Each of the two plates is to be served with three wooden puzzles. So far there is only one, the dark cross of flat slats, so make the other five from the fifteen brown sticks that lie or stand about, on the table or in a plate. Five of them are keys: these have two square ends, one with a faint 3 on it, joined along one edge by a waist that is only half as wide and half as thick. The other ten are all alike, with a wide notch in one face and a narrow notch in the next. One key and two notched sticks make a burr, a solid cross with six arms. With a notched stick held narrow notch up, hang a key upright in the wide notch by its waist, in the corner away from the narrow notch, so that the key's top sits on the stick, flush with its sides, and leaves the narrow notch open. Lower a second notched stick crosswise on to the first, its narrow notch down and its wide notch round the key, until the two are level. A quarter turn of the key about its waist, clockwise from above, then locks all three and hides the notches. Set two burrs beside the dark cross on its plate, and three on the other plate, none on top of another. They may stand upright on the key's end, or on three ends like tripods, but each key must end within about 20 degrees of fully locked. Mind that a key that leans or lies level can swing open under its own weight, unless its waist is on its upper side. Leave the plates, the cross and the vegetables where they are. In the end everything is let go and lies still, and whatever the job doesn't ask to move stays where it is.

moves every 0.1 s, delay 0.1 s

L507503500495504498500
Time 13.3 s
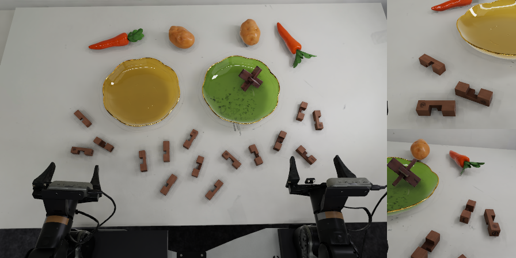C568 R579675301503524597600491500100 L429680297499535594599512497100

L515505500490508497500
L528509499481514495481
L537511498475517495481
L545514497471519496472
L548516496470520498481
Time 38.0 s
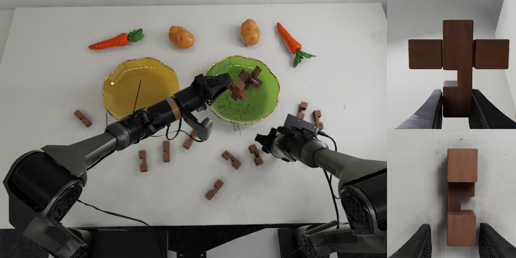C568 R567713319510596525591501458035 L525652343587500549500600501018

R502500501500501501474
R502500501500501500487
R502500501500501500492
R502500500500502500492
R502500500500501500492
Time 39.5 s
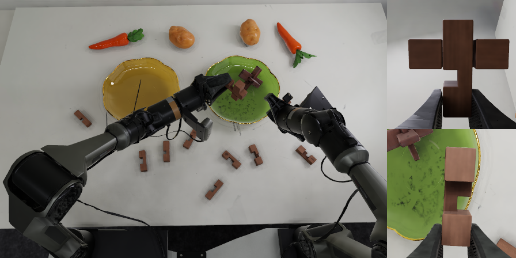C568 R556676333483584551565549441018 L525652343587500549500600501018

R468415523526511531490
R465416522527511532490
R459422516526509534490
R455425511525507537490
R450436500521504540490
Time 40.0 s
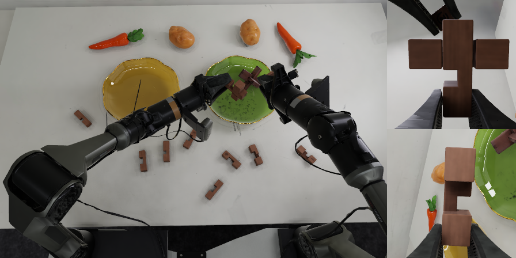C568 R543648342465553578527585454018 L525652343587500549500600501018

R448448491518501542490
R458472483512499535490
R468487480509498527490
R482492485506498516490
R491490491505499508490
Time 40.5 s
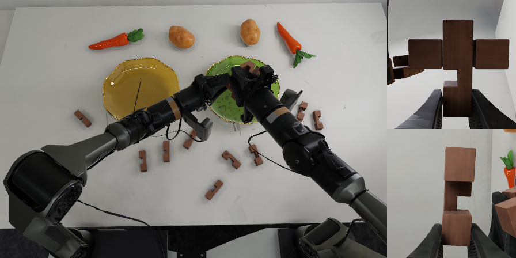C568 R525638338450519585482593469018 L525652343587500549500600501018

R496488496504499504490
R499489497503500502490
R499490497503499502490
R498490497503499501490
R499491497503499502490
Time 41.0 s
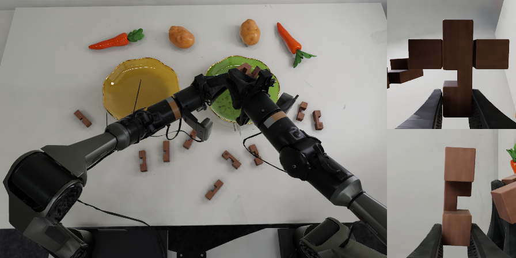C568 R525637338450517585480593470018 L525652343587500549500600501018

R499493498
R499496499
hold
hold
hold
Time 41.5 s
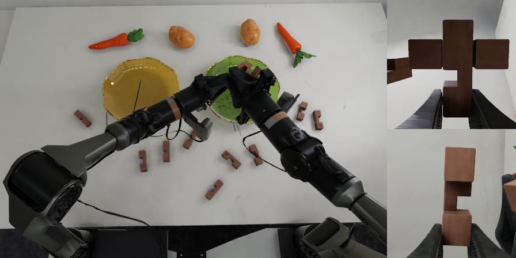C568 R525635337450514585479594472018 L525652343587500549500600501018

hold
R498507499501501499490
R496513498502501498490
R498515499502501498490
R499516502
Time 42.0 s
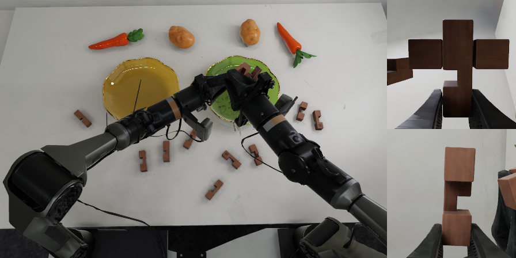C568 R524637336450511586479595475018 L525652343587500549500600501018

R499516503
R498516502
R499513502
R499509502
R499507502
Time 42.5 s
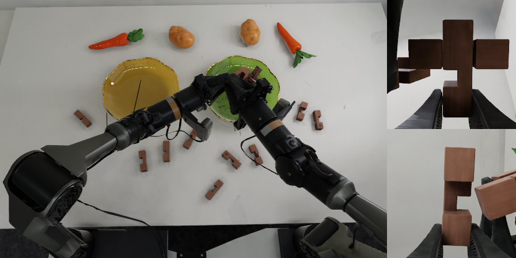C568 R524640336450511586479595476018 L525652343587500549500600501018

R499506502
R499506503
R499507503
R499505502
R499503501
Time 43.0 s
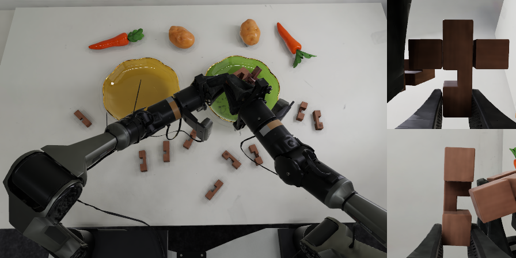C568 R524641336450512586480595475018 L525652343587500549500600501018

hold
hold
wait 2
R499500497501501499490
R498500494503501497490
R499502492504501496490
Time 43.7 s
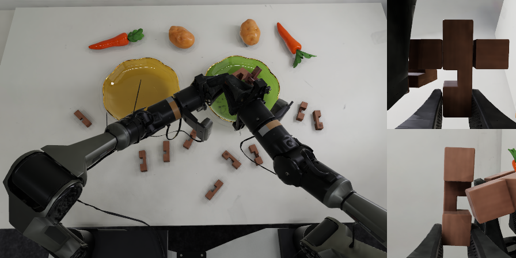C568 R523642336450512586481595476018 L525652343587500549500600501018

R500503491505501495490
R500503492505500495490
R499504493504500495490
R499506493506499492490
R498508493508498489490 L499499501
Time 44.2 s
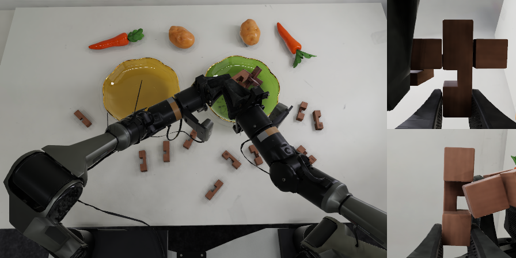C568 R523643334453508588488598484018 L526653342587500549500600501018

R499510494508498488490
R500512495508498487490
R500513497505498488490
R499513499504499490490 L498500501
R499516501499500492490 L498500501
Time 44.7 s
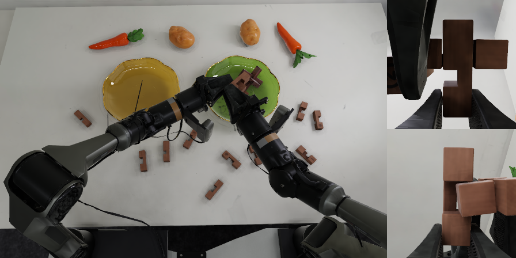C568 R524645333452506588502600494017 L526653342587500548499600501018

R499519502496502493490 L499500501
R499515504495501495490
R498511505494500496490
R495507505495498498490
R493506506496497498490
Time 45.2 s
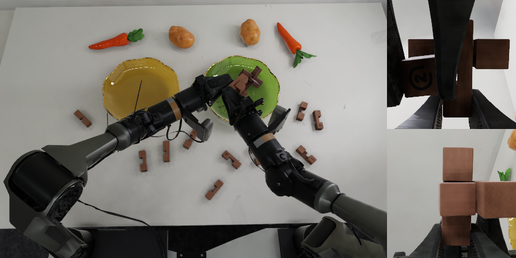C568 R523649334453511588508599492017 L526653343587500549499600501018

R494502508499498500490
R496494509502498502490 L501499498
R499494507506498504490 L502499497
R503495505509498505490 L503499496
R506496502510498506490 L504499495
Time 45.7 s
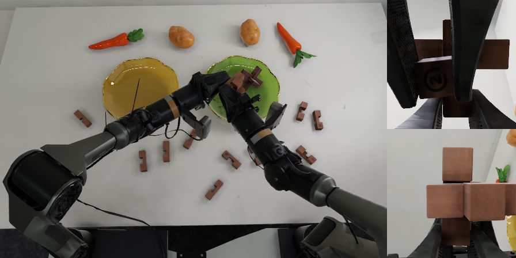C568 R521650336451510587508599493017 L524653345586500551500600500018

R508497501509498507490 L505500494
R505497501507499506490 L504500495
R502498502505500505490 L503500496
R500502502503500504490 L503500496
R499505500501500503490 L502500497
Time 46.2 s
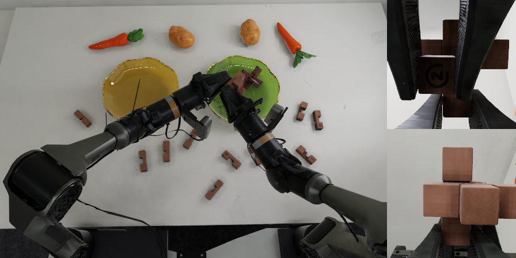C568 R522650335448497585501600504017 L524653344586500551500600500018

R501508500499501502490 L502500497
R503510499497502500490 L502499497
R503511498496503499490 L502499497
R502512497496503497490 L501499498
R502512498496503497490
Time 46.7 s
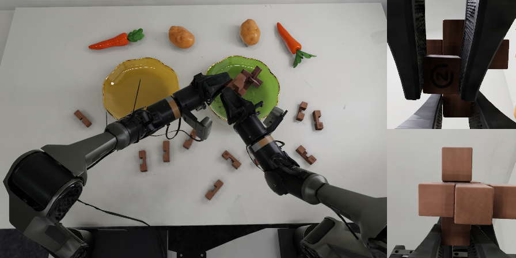C568 R523652335450496586499600504017 L525653344587501550499600500018

R500511498496503498490
R500509499497502499490 L498499501
R500508499497501499490 L498499502
R500506500 L498499502
R500505500 L498500502
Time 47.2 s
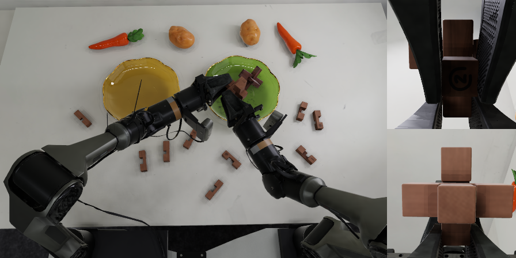C568 R523653334452498588500600503017 L526653343587500549499600501018

R499505500 L498500503
R499505500 L498500502
R500505500 L498500502
R500504500 L498500502
R500504500 L498500502
R500503500 L498499502
R500503500 L499499502
R500502500 L499499502
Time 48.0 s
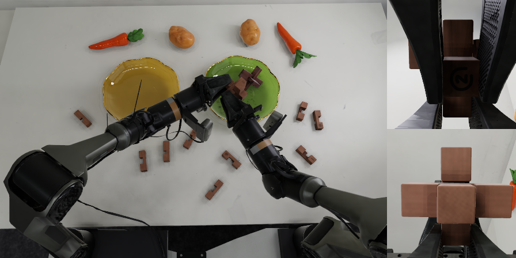C568 R523654334452499587501600502017 L525653343587501549499600501018

R500502500 L499499502
R500502500 L499499502
L499499502
L499499502
L499499502
L499499502
L499499502
L500499501
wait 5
R500498501
R500495501501499500490
R500495501501499500526
R499495500502499500526
R500493500502500501518
R501489500504500502500 L500502499
R501488500505500502500 L500503499
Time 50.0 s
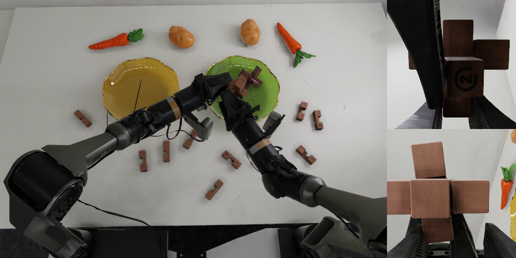C568 R522656334451503587503600498042 L525652343587499549500600501018

R501488500505500502500 L500503499
R501489500504500502500 L499503500
R504490496504500502500 L499503500
R507492491503500502500 L500503499
R511494483 L500503499
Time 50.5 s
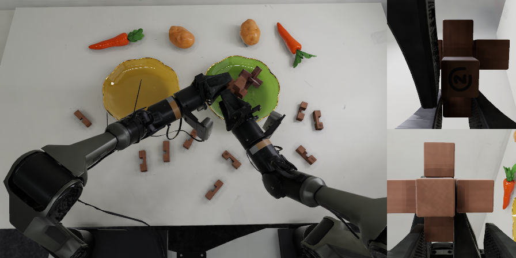C568 R523655333450501587503600500042 L525652343587499549500600501018

R514495476 L500503499
R516495468503500500500 L500503500
R517495463504499498500 L500502500
R509494467511494488500 L498505499500500503490
R499494472517489479500 L497508498500500504490
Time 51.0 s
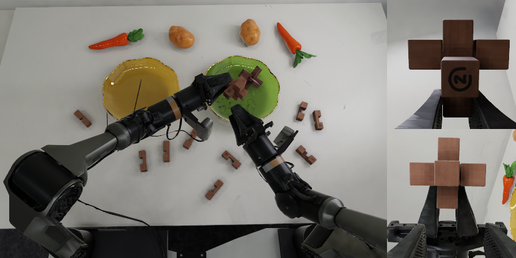C568 R529654321449498586505600505042 L526652343587499549500600501018

R489499477521485472500 L495514496501501507490
R484504479522483469500 L493520495502502510490
R482510479522482468500 L489527494504503515490
R482513478522482467500 L487531492506504517490
R482517478522482467500 L484533491506505519490
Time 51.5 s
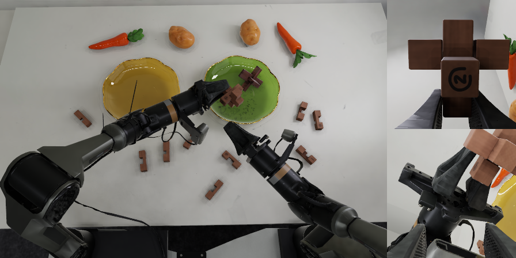C568 R524655314431499573535587535042 L523657340589507546489599505018

R484520479522482466500 L483534490506505519490
R487523480522482466500 L482534489506505519490
R489524481522482466500 L481533488506506519490
R489519483524481468500 L481531484507507518490
R489515484525481469500 L481529480507508517490
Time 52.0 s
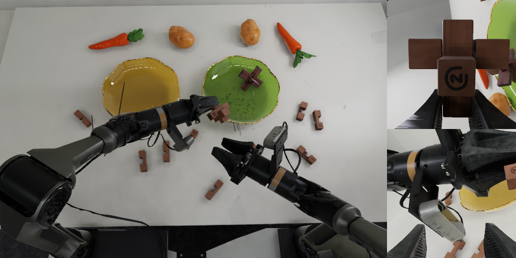C568 R518665304416519551554545571042 L516670334588527538465592516018

R490511487527482470500 L482525474508510515490
R491509489529482471500 L484521470508512513490
R493508491530482472500 L485518466508513512490
R494509490530482472500 L486516463507514511490
R494512490529481472500 L486514461507515510490
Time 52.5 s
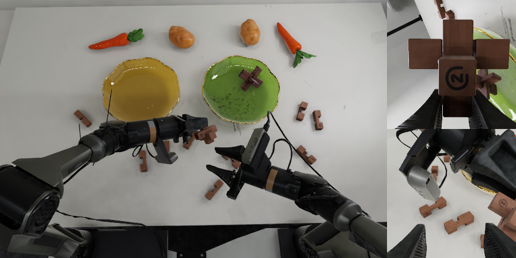C568 R514671298415537538539494592042 L510678322588540527453582532018

R494514489528481472500 L486514461507515509490
R495514490528480473500 L487513465506513507490
R496513492529480474500 L488512469505512506490
R497508495526484479500 L491510477503509505490
R497505498522487483500 L493508483502507504490
